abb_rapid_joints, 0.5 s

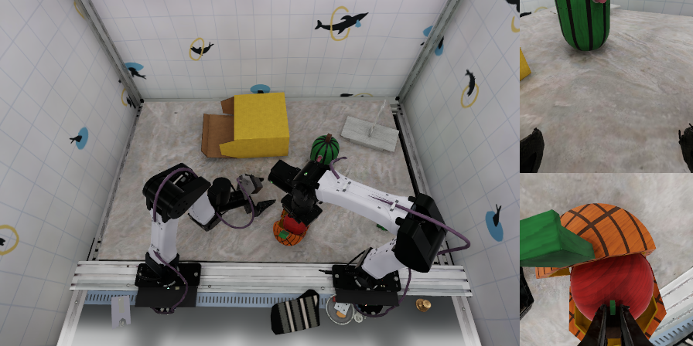R joints 55 86 67 -70 -1 99, 154 -96 128, 0 3 -100, -72 -69 -3, 9. L joints -37 117 25 75 28 6, 279 2 52, 41 -88 -26, -90 -43 2, 91. Camera -165 -14 946, 50 4 -87, 2 -100 -3
T_ROB_R: MoveAbsJ [54.7,85.8,67.5,-70.1,-1.0,99.4], vmax, fine, tool0;
T_ROB_R: g_MoveTo 9.5;
T_ROB_L: MoveAbsJ [-37.3,116.9,24.8,75.1,27.8,6.4], vmax, fine, tool0;
T_ROB_L: g_MoveTo 91.5;

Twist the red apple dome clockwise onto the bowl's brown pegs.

T_ROB_R: MoveAbsJ [54.7,85.9,67.4,-72.0,-0.6,99.4], vmax, fine, tool0;
T_ROB_R: g_MoveTo 0.0;
T_ROB_L: g_MoveTo 92.0;
